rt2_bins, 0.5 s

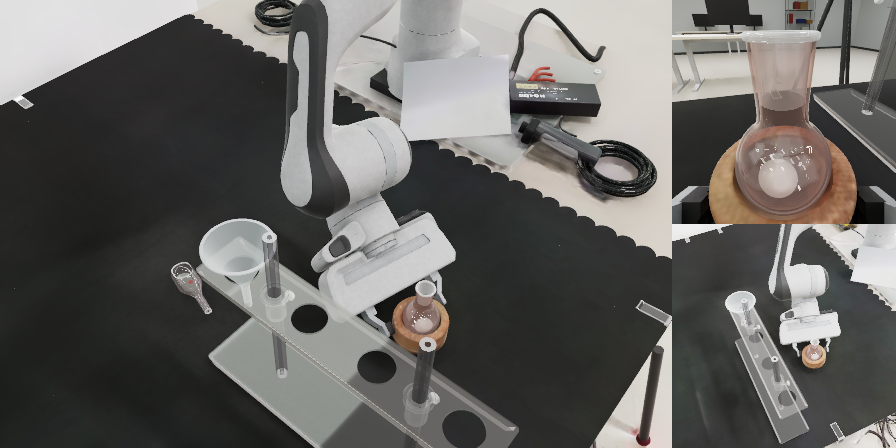R 465 327 48, 22 84 -50, 97 -26 -1, 74. Camera 949 618 813, -51 -46 -72, -67 75 0

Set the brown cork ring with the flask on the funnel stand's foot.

0 174 52 126 128 127 132 29
